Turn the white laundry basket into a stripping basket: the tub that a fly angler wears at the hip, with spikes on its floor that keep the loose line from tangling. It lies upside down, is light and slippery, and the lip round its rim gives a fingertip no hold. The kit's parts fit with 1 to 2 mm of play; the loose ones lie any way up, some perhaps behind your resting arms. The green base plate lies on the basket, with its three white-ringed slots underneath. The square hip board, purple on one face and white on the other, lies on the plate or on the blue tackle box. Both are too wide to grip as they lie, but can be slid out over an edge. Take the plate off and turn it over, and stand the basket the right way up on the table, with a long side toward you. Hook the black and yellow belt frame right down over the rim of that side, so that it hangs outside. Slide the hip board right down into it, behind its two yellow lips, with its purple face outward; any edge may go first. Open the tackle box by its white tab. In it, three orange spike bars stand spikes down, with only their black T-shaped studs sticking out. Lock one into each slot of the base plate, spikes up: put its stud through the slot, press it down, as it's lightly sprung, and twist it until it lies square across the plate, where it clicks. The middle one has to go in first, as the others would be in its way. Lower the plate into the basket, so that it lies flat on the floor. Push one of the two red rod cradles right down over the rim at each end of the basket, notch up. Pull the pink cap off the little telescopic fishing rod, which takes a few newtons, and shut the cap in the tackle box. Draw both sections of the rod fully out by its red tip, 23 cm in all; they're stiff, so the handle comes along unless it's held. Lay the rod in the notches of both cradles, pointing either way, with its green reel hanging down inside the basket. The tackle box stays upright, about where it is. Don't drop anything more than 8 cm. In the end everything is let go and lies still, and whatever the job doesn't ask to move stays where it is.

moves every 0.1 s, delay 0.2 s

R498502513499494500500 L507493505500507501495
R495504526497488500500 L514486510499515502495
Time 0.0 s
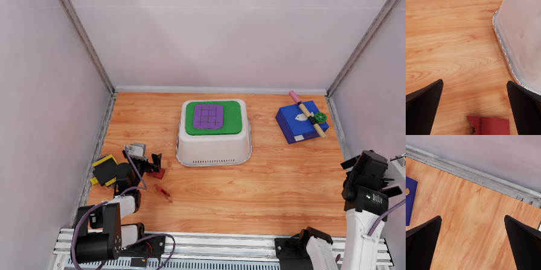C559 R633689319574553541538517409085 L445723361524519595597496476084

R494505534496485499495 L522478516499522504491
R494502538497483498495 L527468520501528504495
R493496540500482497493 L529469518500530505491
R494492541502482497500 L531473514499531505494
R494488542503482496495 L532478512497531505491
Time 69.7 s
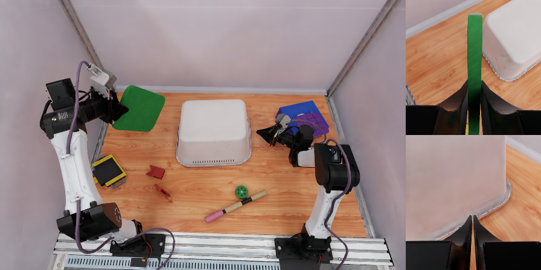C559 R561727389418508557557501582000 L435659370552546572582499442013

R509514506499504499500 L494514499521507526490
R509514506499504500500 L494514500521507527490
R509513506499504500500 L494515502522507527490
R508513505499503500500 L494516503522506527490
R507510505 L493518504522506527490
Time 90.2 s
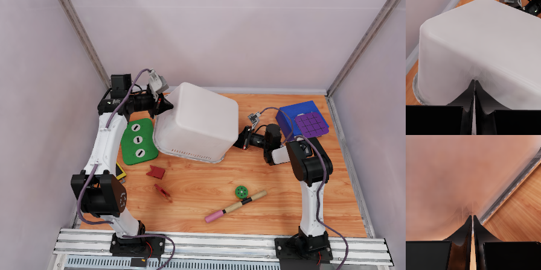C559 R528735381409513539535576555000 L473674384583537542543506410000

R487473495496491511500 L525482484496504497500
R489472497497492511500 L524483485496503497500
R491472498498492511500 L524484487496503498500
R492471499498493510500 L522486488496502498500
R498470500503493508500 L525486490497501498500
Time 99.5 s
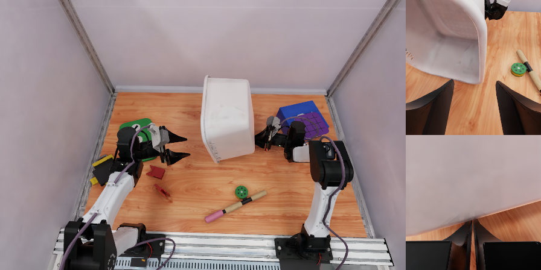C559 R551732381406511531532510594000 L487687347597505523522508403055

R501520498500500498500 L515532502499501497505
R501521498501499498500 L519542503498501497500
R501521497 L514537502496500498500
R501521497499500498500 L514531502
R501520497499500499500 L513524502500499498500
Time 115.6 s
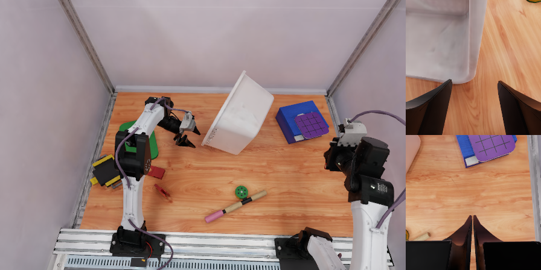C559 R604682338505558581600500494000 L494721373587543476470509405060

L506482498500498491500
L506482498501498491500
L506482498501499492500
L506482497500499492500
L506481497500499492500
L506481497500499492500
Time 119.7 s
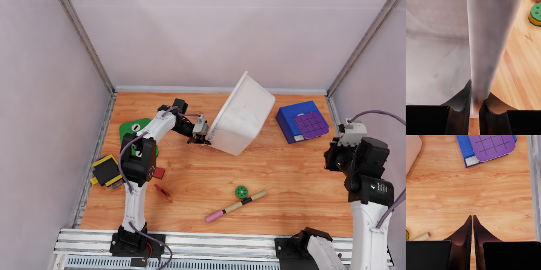C559 R604682338505558581600500494000 L509721370590536476470513405007

L499500497
L499500497
L499500497
L499500498
L499500498
L499500498
L499500498
L499500498
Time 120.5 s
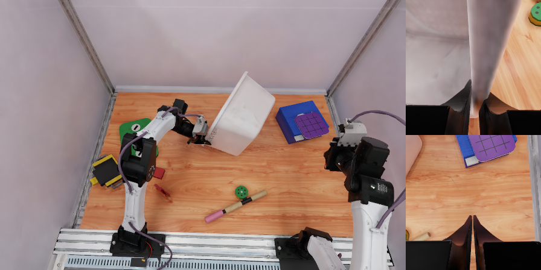C559 R604682338505558581600500494000 L509721370590536476470513405007

L499500498
L499500498
L499500498
L499500498
L499500498
L499500498
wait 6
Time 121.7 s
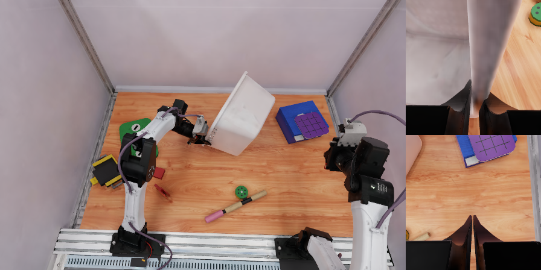C559 R604682338505558581600500494000 L509721370590536477470513405007

hold
L497487495501499506494
L496475492503498510494
L488465485505496517494
L481460480508495522494
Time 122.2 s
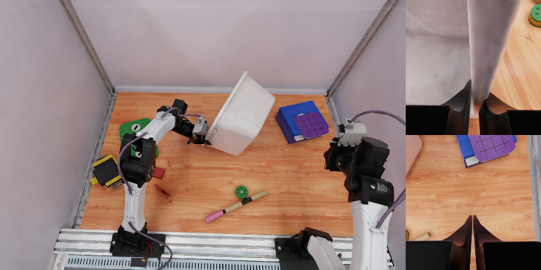C559 R604682338505558581600500494000 L508720369590537477471511405007

L475462478509494524494
L472464480510494524494
L472470483511494524494
L472475485511494525494
L474480486512494525494
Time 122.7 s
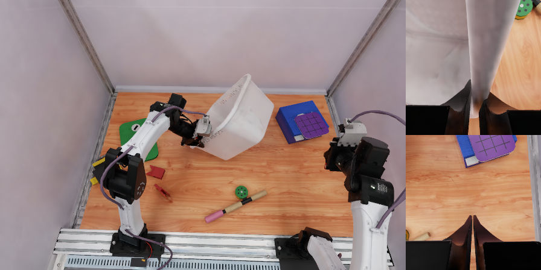C559 R604682338505558581600500494000 L500707359577562485477504403007

L476483488512495525494
L479488492513495524494
L482491496513495523494
L488497499513495523494
L491500500513494525494
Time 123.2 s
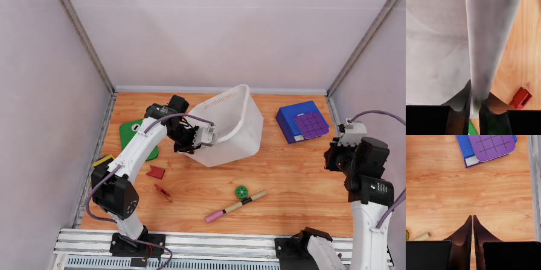C559 R604682338505558581600500494000 L491700348555583493484502401007

L497505502513493526494
L500509503512491527494
L502513506511490527494
L503516509510488527494
L510520514510489526494
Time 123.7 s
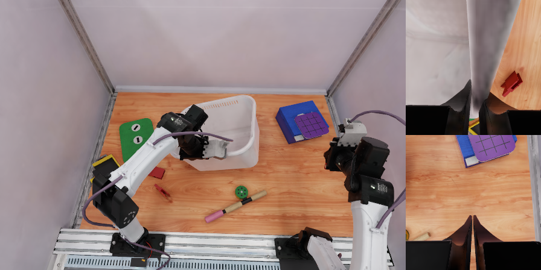C559 R604682338505558581600500494000 L492701342530595503486507401007

L514521516509489525494
L514521516507490523494
L510518514506491520494
L508516513505492517494
L505513512504494514494
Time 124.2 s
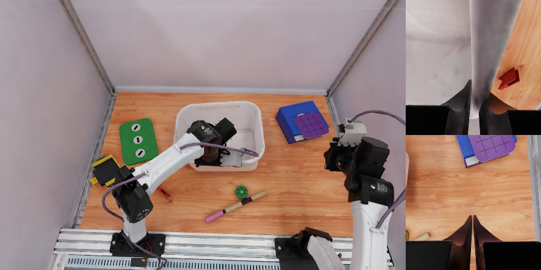C559 R604682338505558581600500494000 L499706341505599513492513401007

L503510511504495511494
L503509510503497510494
L504509510503498510494
L507509510503499510494
L509510510503499510494
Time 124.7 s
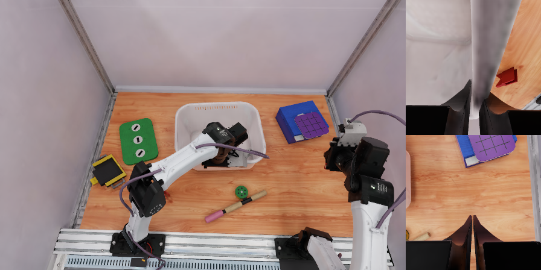C559 R604682338505558581600500494000 L501708341493599516498515401007

L508510510503499509494
L505508510503500507494
L502507510503500505494
L501506511503501504494
L501506511502501504494
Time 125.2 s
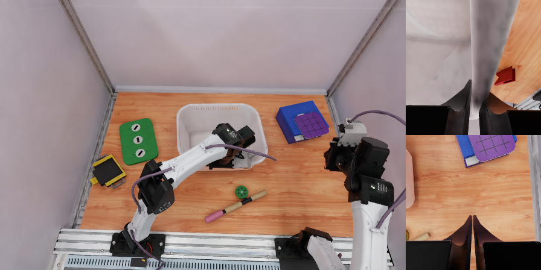C559 R604682338505558581600500494000 L504710341486598516499516401007

L501506511502501504494
L501506511502502504494
L502506510502502504494
L502506510502502504494
L502506511502502504494
L501506511502502504494
L501506511502502504494
L502506511502502504494
L502506510502502504494
L502506510502502504494
L501506511502502504494
L502506511502502504494
L501506511502502504494
L502506511502502504494
L502506511502502504494
L502506511502502504494
L501506511502502504494
L501506511502502504494
L501506509502502503494
L502505508502502502494
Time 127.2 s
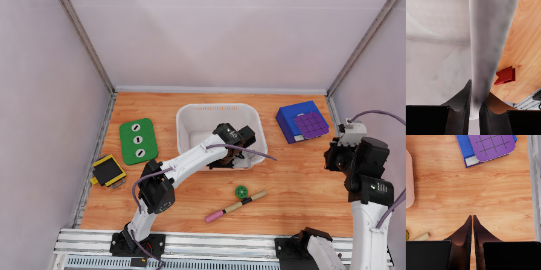C559 R604682338505558581600500494000 L504710342486598516499517401007

L502505508502502502494
L502505508502502502494
L502505508502502502534
L501505508502502503534
L501505508502502503529
L501504508502502503500
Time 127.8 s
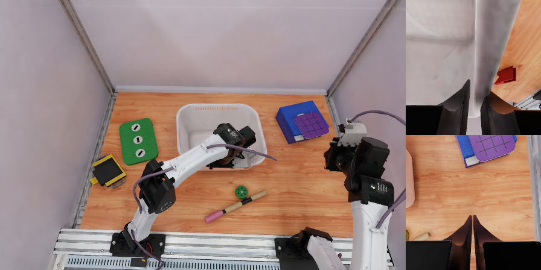C559 R604682338505558581600500494000 L504710342485597517500517401024

L501505508501502502500
L502505508502502502500
L502505508502502502500
L504492506505502499500
L506480504509502495500
L509464502513502491500
L512449500517502486500
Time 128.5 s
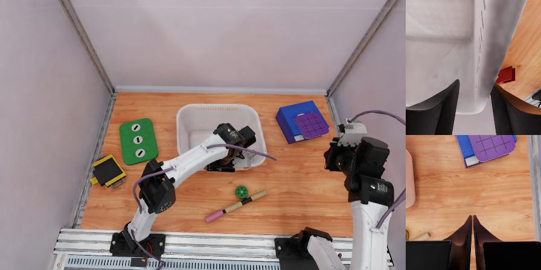C559 R604682338505558581600500494000 L504710342485598516500517401040

L513439499520502483500
L513435501522501482500
L496453505517498486500
L479473507511494491500
L475489510507494496500
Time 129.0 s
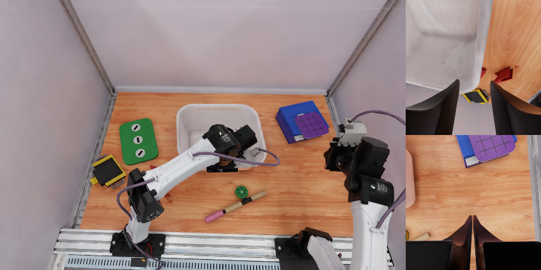C559 R604682338505558581600500494000 L506694337501596529503529404040

L467502511503492500500
L467508512501492500500
L461513510499492501500
L473507510501495499500
L474505509501496498500
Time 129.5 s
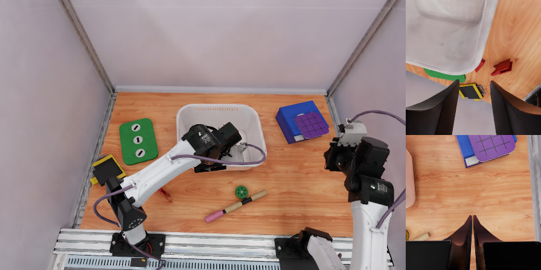C559 R604682338505558581600500494000 L494692336500595530513530405040

L474508508501496498500
L466513507499495499500
L473509509500497500500
L474509509500498500500
L473511509499499500500
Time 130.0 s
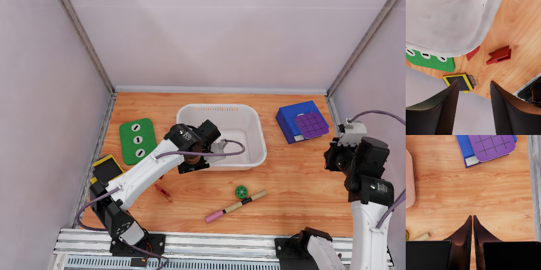C559 R604682338505558581600500494000 L479696336496597525525525407040

L464516507497498500500
L471511509
L473511509500500500500
L473512508500501500500
L464517507498499501500
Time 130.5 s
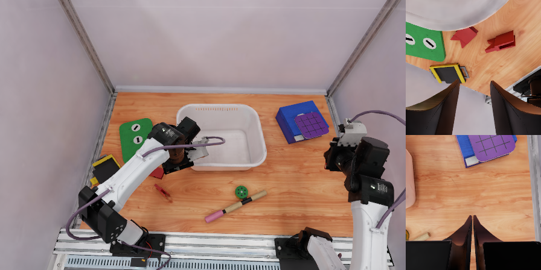C559 R604682338505558581600500494000 L466700335493598518535520408040

L471512509
L471512509499500501496
L471514509499501500500
L463518507497499500500
L469514508
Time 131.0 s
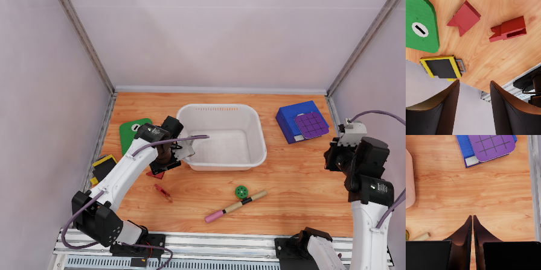C559 R604682338505558581600500494000 L455704335491599512542515411038

L471514509499501501500
L470515508499502501500
L462519507497500501500
L468515508
L468515508498502502500
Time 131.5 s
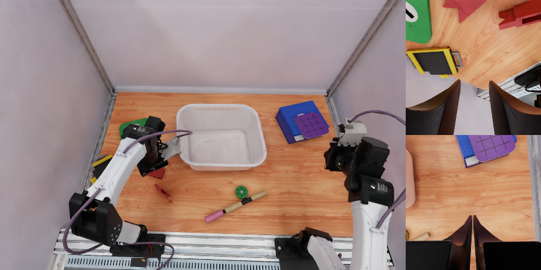C559 R604682338505558581600500494000 L442710334490599505551510414037

L467518508497502502500
L460522507495500502500
L466520507496501502500
L467521508495502502500
L465522507495502502500
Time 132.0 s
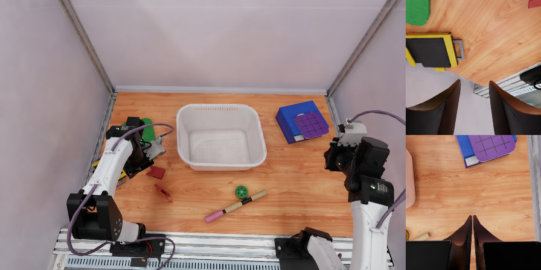C559 R604682338505558581600500494000 L428714334489599500559507419037

L458525506494500502500
L464522505495501502500
L468521505495502503500
L472519506495504503500
L471520505495503503500
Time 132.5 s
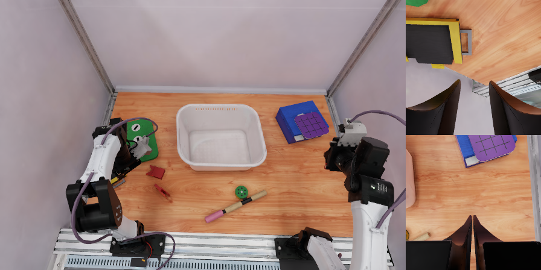C559 R604682338505558581600500494000 L416720334490599494565502424037

L471519504495502503500
L475515505497503504500
L481514505498505504500
L486514505498506504500
L488516504497506503500
